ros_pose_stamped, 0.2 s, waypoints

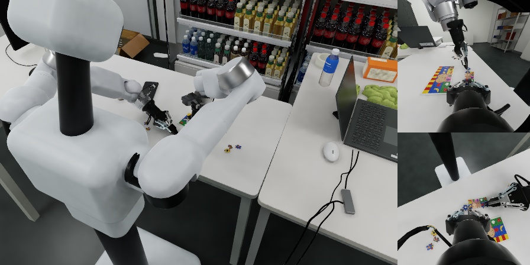R 471 -28 19, -23 7 -97, 39 92 -3, 14. L 486 57 9, -12 -86 -50, -99 14 0, 8. Camera -308 -466 978, 62 32 -71, 46 -89 0
right_pose: {position: {x: 0.4714, y: -0.0280, z: 0.0187}, orientation: {x: -0.199, y: -0.972, z: -0.012, w: 0.123}}
right_gripper: {position: 0.0142}
left_pose: {position: {x: 0.4860, y: 0.0567, z: 0.0091}, orientation: {x: 0.565, y: -0.655, z: 0.330, w: 0.379}}
left_gripper: {position: 0.0084}

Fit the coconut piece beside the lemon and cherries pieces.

right_pose: {position: {x: 0.4721, y: -0.0212, z: 0.0176}, orientation: {x: -0.153, y: -0.980, z: -0.020, w: 0.129}}
right_gripper: {position: 0.0116}
left_pose: {position: {x: 0.4855, y: 0.0575, z: 0.0093}, orientation: {x: 0.566, y: -0.655, z: 0.327, w: 0.379}}
left_gripper: {position: 0.0082}
